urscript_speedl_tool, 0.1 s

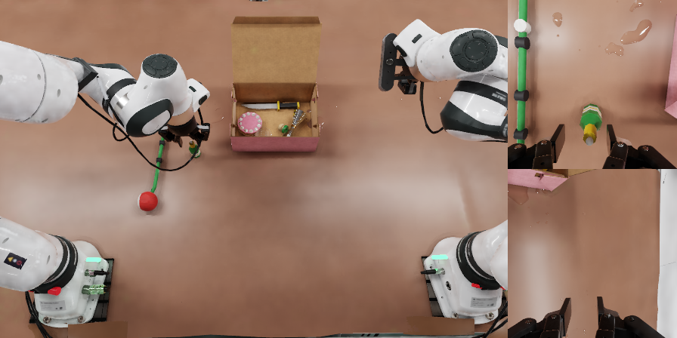R 372 776 594, 2 83 55, 2 -55 83, 33. L -199 942 461, 0 100 0, 100 0 2, 51. Camera 1020, -1 93 37, 100 1 0

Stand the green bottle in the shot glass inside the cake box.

speedl(in_tool([-0.013, 0.001, -0.002, 0.00, 0.00, 0.00]), a=5) # right
rq_move(161) # right
speedl(in_tool([0.000, 0.000, 0.000, 0.00, 0.00, 0.00]), a=5) # left
rq_move(123) # left
